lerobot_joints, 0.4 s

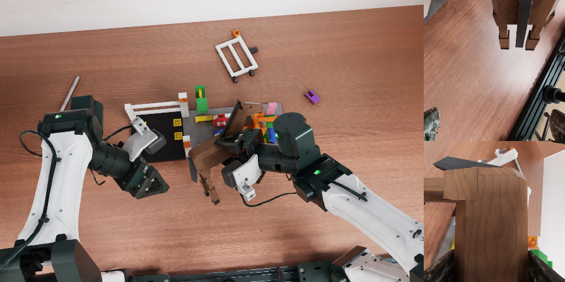R joints 27 78 39 3 -35 -83, 279 7 173, 32 81 -49, 61 22 76, 50. L joints 3 90 69 -81 37 53, 233 160 178, -15 -62 -77, -66 -52 54, 79. Camera 49 61 910, 33 -4 -94, -8 -100 1
{"right_j1.pos": 27.2, "right_j2.pos": 78.2, "right_j3.pos": 38.9, "right_j4.pos": 3.3, "right_j5.pos": -34.7, "right_j6.pos": -83.3, "right_grip.pos": 52, "left_j1.pos": 2.9, "left_j2.pos": 90.1, "left_j3.pos": 69.1, "left_j4.pos": -81.4, "left_j5.pos": 37.2, "left_j6.pos": 52.7, "left_grip.pos": 82}

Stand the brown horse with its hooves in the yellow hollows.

{"right_j1.pos": 40.3, "right_j2.pos": 82.5, "right_j3.pos": 31.9, "right_j4.pos": 21.9, "right_j5.pos": -24.6, "right_j6.pos": -79.3, "right_grip.pos": 37, "left_j1.pos": 2.9, "left_j2.pos": 90.3, "left_j3.pos": 69.3, "left_j4.pos": -81.4, "left_j5.pos": 37.9, "left_j6.pos": 52.9, "left_grip.pos": 81}
